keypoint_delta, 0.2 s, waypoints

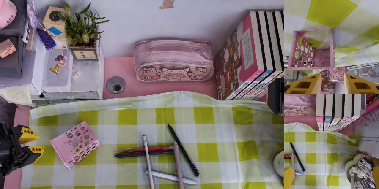R 297 508 218, -4 90 44, 100 3 3, 94. L -258 719 177, 58 75 33, -50 0 87, 26. Camera 813, 0 92 39, 100 0 0

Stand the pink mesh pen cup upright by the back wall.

R500500500 L500500503497502501502500494
